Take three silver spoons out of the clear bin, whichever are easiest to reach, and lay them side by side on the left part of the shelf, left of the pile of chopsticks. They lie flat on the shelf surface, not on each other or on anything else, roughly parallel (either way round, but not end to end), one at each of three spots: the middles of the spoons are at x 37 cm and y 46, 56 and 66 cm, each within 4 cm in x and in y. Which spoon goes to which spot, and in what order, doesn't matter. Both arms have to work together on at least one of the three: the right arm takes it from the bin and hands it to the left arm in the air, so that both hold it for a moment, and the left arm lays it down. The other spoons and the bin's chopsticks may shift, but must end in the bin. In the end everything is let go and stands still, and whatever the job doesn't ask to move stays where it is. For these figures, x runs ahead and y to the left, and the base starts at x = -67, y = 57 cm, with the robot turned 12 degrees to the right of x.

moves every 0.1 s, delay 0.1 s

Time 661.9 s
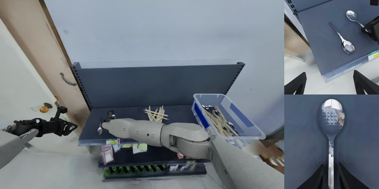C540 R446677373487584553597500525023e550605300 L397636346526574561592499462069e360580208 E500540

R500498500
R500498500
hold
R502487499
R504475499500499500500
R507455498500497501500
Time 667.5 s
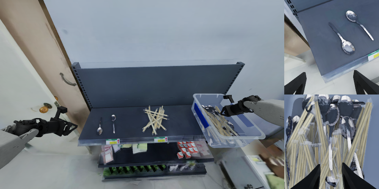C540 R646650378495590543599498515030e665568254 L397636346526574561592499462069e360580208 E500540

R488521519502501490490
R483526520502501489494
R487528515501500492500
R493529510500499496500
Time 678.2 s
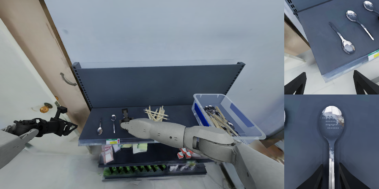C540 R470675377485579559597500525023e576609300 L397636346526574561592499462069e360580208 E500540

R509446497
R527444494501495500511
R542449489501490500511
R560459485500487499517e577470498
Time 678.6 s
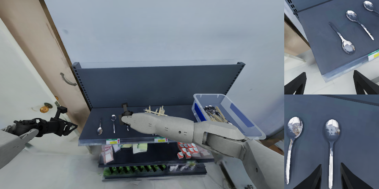C540 R473657375481579559596501529030e584604301 L397636346526574561592499462069e360580208 E500540

R570464483500485499512e586466492
R575464479500483499518e590462485
R581461476500482499513e595458477
R581457474500481500516e594455472
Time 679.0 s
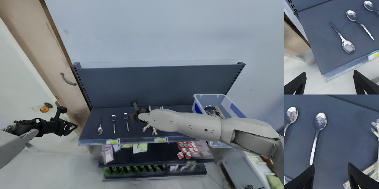C540 R492648368472579554589501545055e608595299 L397636346526574561592499462069e360580208 E500540

R584457473500480499511e594453465
R577462475500483499510e583456465
R569466478500485499506e572459467
R551474483500489499500e552469474
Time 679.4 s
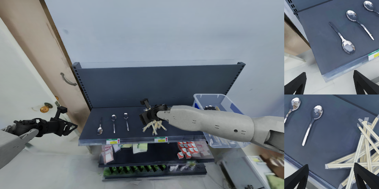C540 R507640363464579550582501557068e625587294 L397636346526574561592499462069e360580208 E500540

R534482490501494499500e533479482
R517491498
R502497499
R497499497
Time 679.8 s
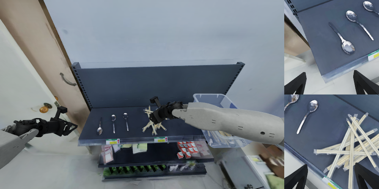C540 R519635361462579548578500562069e637580288 L397636347526574561592499462069e360580208 E500540

R498498498
R499498499
R499498499
R499498499
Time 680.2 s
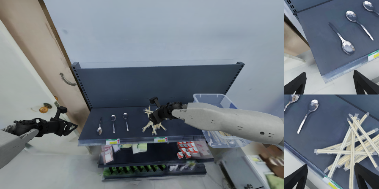C540 R519635361462579548578500563069e637581288 L397636346526574561592499462069e360580208 E500540

hold
hold
hold
hold
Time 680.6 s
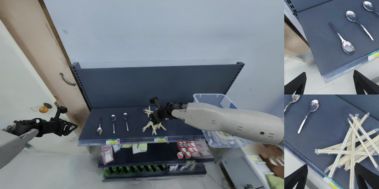C540 R518635361462579548578500563069e637581288 L397636346526574561592499462069e360580208 E500540

hold
hold
hold
hold
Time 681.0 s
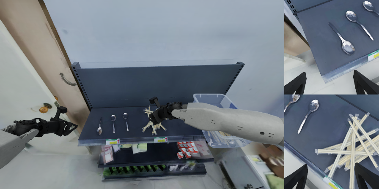C540 R518635361462579548578500563069e637581288 L397636346526574561592499462069e360580208 E500540

hold
hold
hold
hold
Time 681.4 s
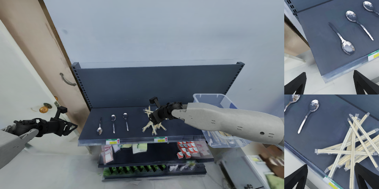C540 R518635361462579548578500563069e637581288 L397636346526574561592499462069e360580208 E500540

done
